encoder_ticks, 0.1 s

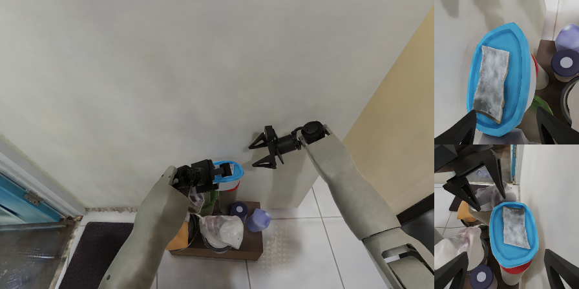R joints -24 -21 21 75 2 -6 82, 609 -68 694, -6 88 -48, 100 7 1, 73. L joints 4 17 -19 -101 -44 21 58, 566 73 628, 48 -45 -75, -88 -22 -42, 58. Torso joints -472. Base. Camera 157 59 1318, 63 0 -78, 0 -100 -1
1774,1807,2291,2905,2067,1980,2981,73,2091,2241,1829,902,1550,2290,2705,58,-472,0,0,2048

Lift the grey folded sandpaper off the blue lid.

1770,1798,2313,2905,2047,1979,2966,73,2133,2244,1849,945,1608,2280,2789,62,-472,0,0,2048
